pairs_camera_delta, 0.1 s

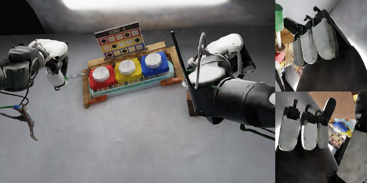R 197 1 715, -4 58 82, -14 81 -57, 39, tips 38 107 70, 42 41 77, 22 76 5, 36 77 -8, 48 76 -26. L -214 -36 958, 61 47 64, -5 -78 63, 14, tips 37 -87 63, 37 -44 65, 23 -70 6, 37 -68 -8, 51 -65 -21. Camera 719, -22 -59 -77

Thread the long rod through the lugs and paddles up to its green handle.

R: position x=+0 y=+0 z=+0 rotation rx=+0.0 ry=+0.1 rz=+0.0 grip=+6 thumb thumb_x=+0 thumb_y=-1 thumb_z=+0 index index_x=+0 index_y=+1 index_z=+0 little little_x=+0 little_y=+0 little_z=+0 | L: position x=+25 y=-6 z=-3 rotation rx=+0.2 ry=+0.6 rz=+0.5 grip=-7 thumb thumb_x=+0 thumb_y=+0 thumb_z=+0 index index_x=+0 index_y=+0 index_z=+0
